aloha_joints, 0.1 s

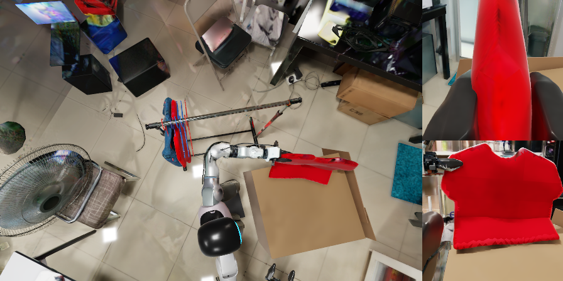R joints 11 -64 8 22 91 -28 85, 237 -256 227, 55 80 23, 82 -57 0, 72. L joints -41 84 -53 0 -86 -14 -5, 403 217 250, 94 -35 0, -35 -94 4, 22. Camera 18 209 1222, 4 18 -98, 97 -23 0
[-0.723, 1.464, -0.925, -0.001, -1.497, -0.242, -0.085, 0.29, 0.197, -1.111, 0.135, 0.382, 1.590, -0.484, 1.482, 0.95]

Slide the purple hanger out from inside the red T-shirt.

[-0.729, 1.471, -0.910, 0.002, -1.499, -0.248, -0.085, 0.00, 0.230, -1.125, 0.123, 0.392, 1.632, -0.437, 1.505, 0.96]
